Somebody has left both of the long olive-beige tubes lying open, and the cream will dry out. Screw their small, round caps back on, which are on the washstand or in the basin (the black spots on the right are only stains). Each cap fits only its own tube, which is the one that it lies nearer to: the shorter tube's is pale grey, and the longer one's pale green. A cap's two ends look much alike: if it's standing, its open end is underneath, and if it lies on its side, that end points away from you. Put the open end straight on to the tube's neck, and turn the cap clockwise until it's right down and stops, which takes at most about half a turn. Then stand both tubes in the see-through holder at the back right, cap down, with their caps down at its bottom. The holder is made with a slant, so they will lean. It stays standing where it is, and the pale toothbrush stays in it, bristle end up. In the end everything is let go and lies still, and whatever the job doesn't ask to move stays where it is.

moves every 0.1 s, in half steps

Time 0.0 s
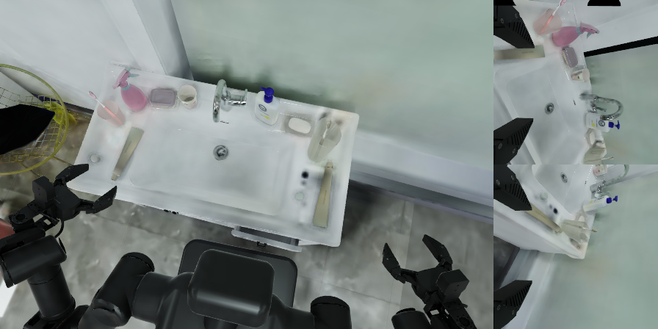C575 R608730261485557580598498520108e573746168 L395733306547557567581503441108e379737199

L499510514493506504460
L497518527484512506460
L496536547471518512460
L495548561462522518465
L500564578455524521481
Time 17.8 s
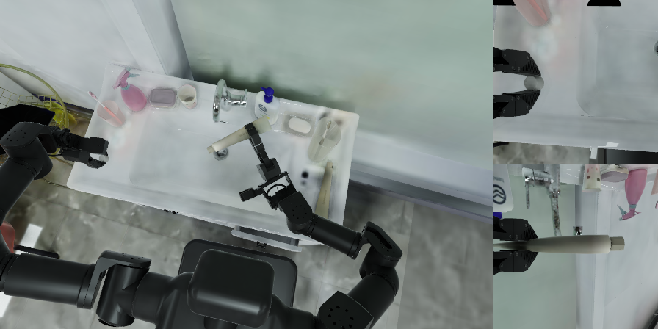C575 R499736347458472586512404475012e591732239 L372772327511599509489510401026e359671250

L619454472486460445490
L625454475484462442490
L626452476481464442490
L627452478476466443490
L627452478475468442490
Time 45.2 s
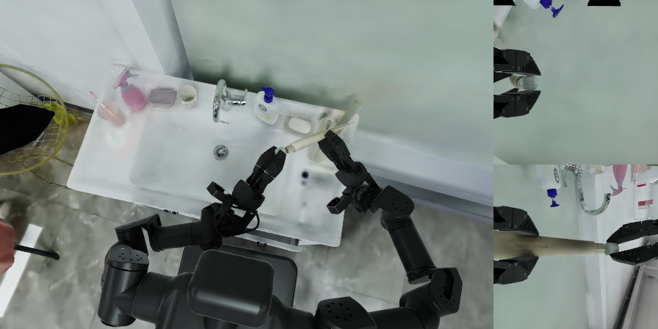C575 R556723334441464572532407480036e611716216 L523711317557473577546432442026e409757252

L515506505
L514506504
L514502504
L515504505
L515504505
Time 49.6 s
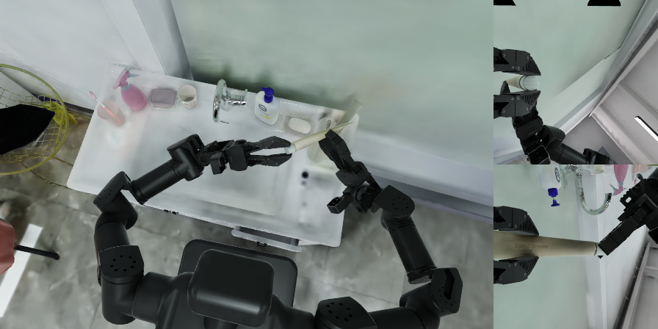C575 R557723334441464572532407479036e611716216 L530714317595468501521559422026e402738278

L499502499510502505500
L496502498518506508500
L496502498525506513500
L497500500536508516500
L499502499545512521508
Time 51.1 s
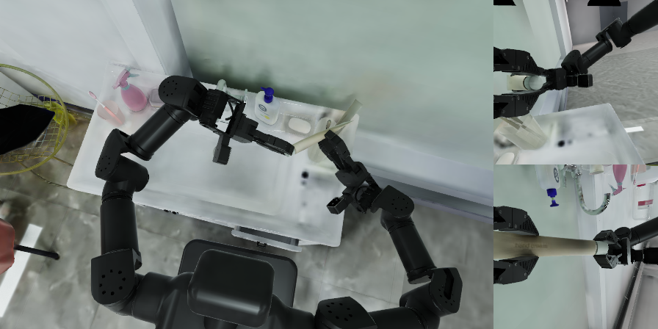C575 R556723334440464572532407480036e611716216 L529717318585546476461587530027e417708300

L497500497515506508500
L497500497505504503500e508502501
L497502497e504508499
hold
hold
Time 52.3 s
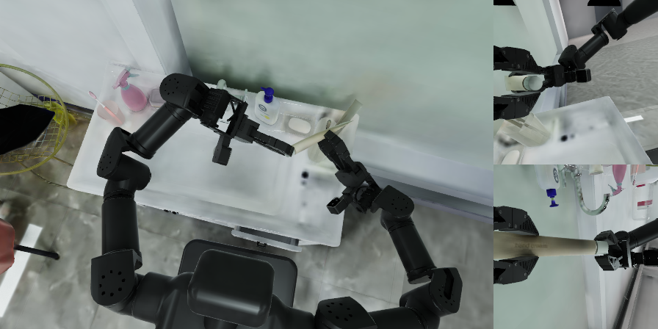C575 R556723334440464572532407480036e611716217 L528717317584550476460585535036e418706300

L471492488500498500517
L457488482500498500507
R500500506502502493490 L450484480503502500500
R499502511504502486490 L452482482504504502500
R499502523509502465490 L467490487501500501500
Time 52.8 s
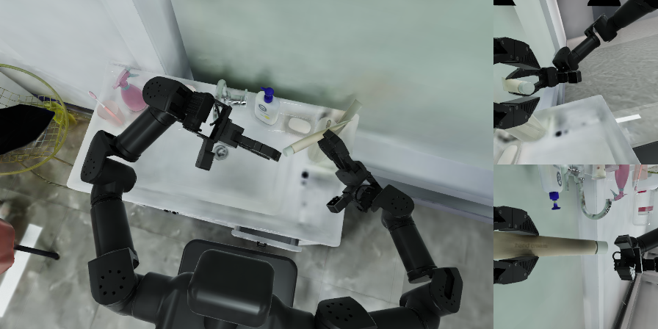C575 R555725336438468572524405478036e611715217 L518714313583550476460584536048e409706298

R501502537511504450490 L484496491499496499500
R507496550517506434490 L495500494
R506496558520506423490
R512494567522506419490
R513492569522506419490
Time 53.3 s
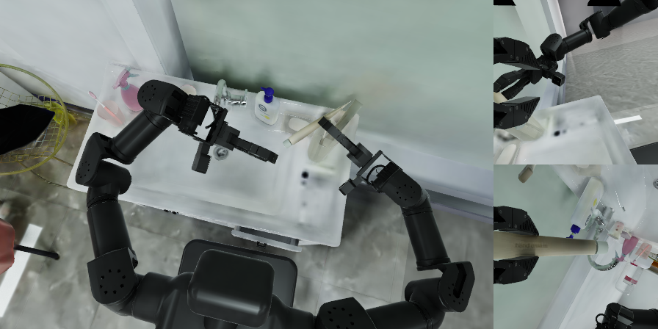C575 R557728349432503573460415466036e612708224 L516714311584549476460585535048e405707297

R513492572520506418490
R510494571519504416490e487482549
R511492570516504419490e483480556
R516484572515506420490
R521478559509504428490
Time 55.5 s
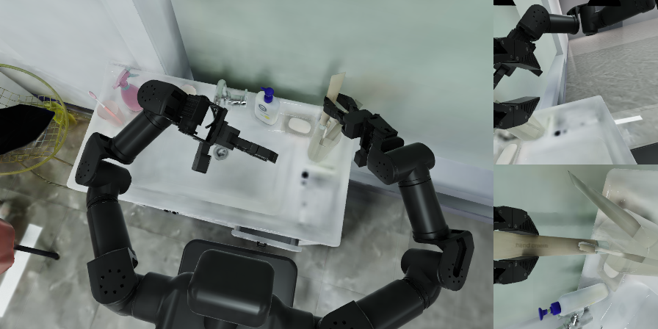C575 R568736369471552580404491472036e608700240 L516713312584549477460585535048e405707297

R503552479490520501490
R500554482489520502490
R498550486487518503490
R498546491487512503490
R496542493488510505490
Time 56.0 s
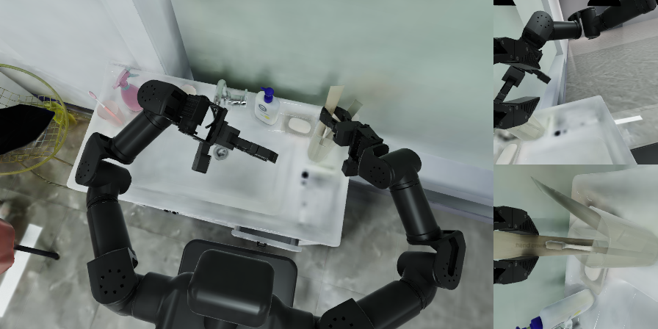C575 R569749365483560578401488489036e607704239 L516713312584549477460585535048e405707297

R500538494490510504490
R498538494490508504490
R497532497490506504490
R499530496490504504490
R497518497494502502490
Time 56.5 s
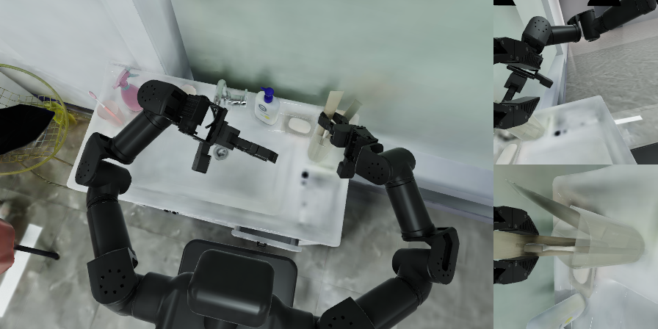C575 R570756364487566574401485496036e605706241 L516713312584549477460585535048e405707297

R497506500
hold
hold
R496500498
R496500498
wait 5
R500500500500500500522
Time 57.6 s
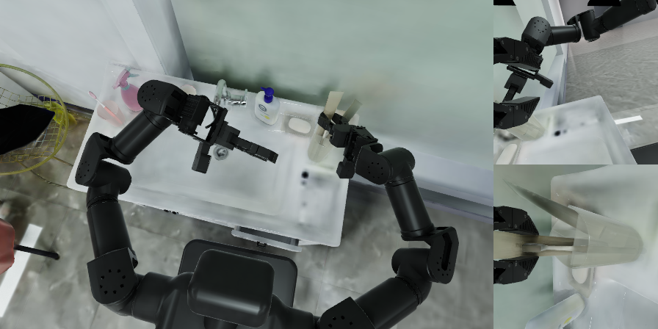C575 R570757364487567573401484496036e605706241 L516713312584549477460585535048e405707297

R500500500500500500522
R500500500500500500519
R500498500500500500509
R502482487
R504466475
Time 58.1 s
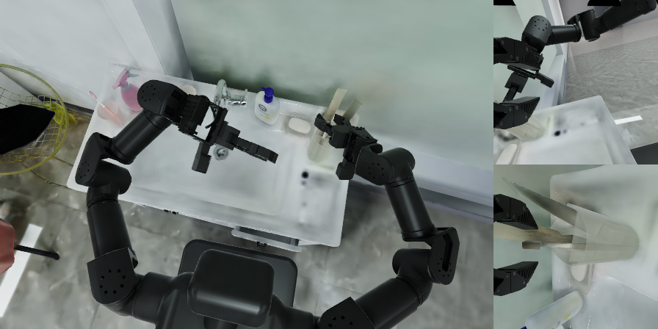C575 R569756362486567573401484496056e606705240 L516713312584549477460585535048e405707297

R514446461
R517436453
R517426456
R515424460
R513436472
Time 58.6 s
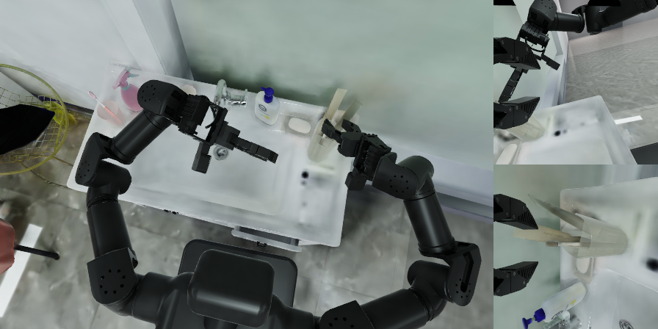C575 R571741351486567573401484496057e611700232 L516713312584549477460585535048e405707297

R512452481
R508474491
R506488498
R503496500
R506496500
R506496500
R506496500
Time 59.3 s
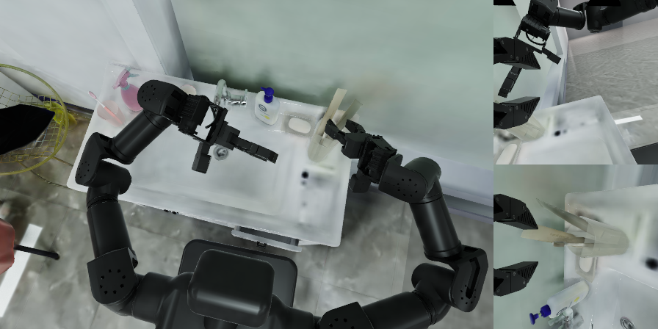C575 R572737349486567573401484496057e613698231 L516713312584549477460585535048e405707297

R503496500
hold
hold
hold
hold
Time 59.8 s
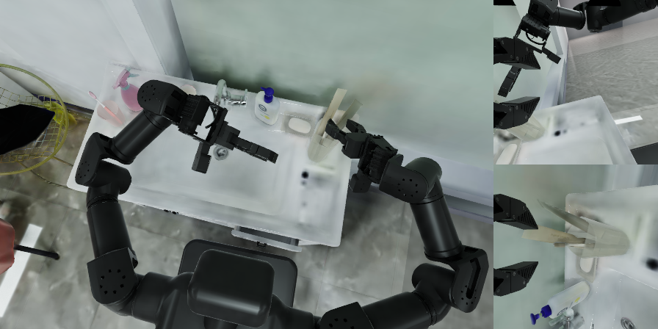C575 R572736349487567573401484496057e613698230 L516713312584549477460585535048e405707297

hold
hold
hold
hold
hold
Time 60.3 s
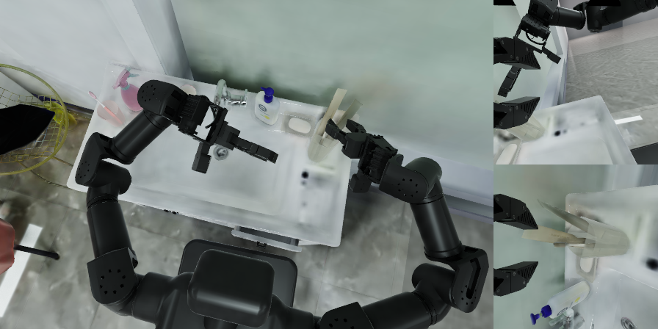C575 R572736349486567573401484496057e613698230 L516713312584549477460585535048e405707297

hold
hold
hold
hold
hold
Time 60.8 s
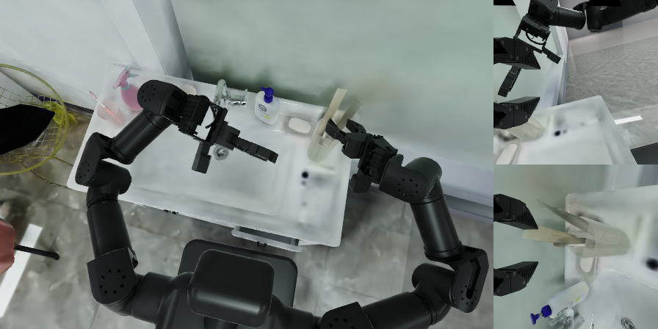C575 R572736349486567573401484496057e613698230 L516713312584549477460585535048e405707297

done
